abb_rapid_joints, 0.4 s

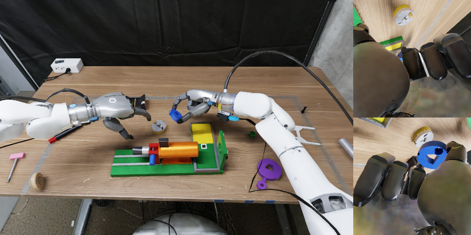R joints -39 -15 -12 -80 -30 25 45, 554 16 104, -26 62 -74, -96 -27 12, 55, tips -63 -134 229, -61 -203 229, -27 -140 130, -8 -146 122, 9 -152 116. L joints 25 64 51 -87 49 -42 22, 502 159 102, 19 -27 -94, 71 -62 33, 72, tips -70 131 219, -71 217 218, -28 152 127, -8 158 118, 9 162 111. Camera 64 4 642, 67 3 -74, 2 -100 -2
T_ROB_R: MoveAbsJ [-39.1,-14.8,-12.1,-79.5,-29.9,25.5,45.2], vmax, fine, tool0;
T_ROB_R: g_MoveTo 55.1;
T_ROB_R: Set_thumb [-63.0,-133.9,229.4];
T_ROB_R: Set_index [-61.1,-202.5,228.8];
T_ROB_R: Set_middle [-27.4,-139.9,130.5];
T_ROB_R: Set_ring [-7.8,-146.3,121.5];
T_ROB_R: Set_little [8.7,-151.8,116.1];
T_ROB_L: MoveAbsJ [24.8,64.2,50.9,-86.9,48.8,-42.0,21.5], vmax, fine, tool0;
T_ROB_L: g_MoveTo 71.9;
T_ROB_L: Set_thumb [-69.6,130.8,219.4];
T_ROB_L: Set_index [-71.4,217.5,218.4];
T_ROB_L: Set_middle [-27.9,151.9,126.7];
T_ROB_L: Set_ring [-8.5,157.6,117.8];
T_ROB_L: Set_little [9.2,162.2,111.3];

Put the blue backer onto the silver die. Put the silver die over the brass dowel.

T_ROB_R: MoveAbsJ [-31.2,-14.4,-26.3,-81.5,-51.6,23.9,41.5], vmax, fine, tool0;
T_ROB_R: g_MoveTo 46.9;
T_ROB_R: Set_thumb [-63.0,-133.8,229.4];
T_ROB_R: Set_index [-61.2,-202.8,228.8];
T_ROB_L: MoveAbsJ [25.8,64.6,50.6,-87.9,48.8,-41.2,21.8], vmax, fine, tool0;
T_ROB_L: g_MoveTo 73.7;
T_ROB_L: Set_thumb [-69.2,131.7,219.5];
T_ROB_L: Set_index [-71.3,217.4,218.5];
